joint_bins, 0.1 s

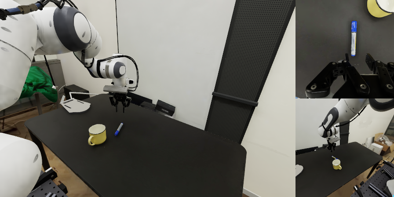R joints 31 44 -10 -86 8 123 -4, 629 261 132, -11 -6 -99, -39 92 -1, 44. Camera 38 -313 603, 77 48 -43, 54 -84 3

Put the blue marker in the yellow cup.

128 129 128 129 128 129 128 130
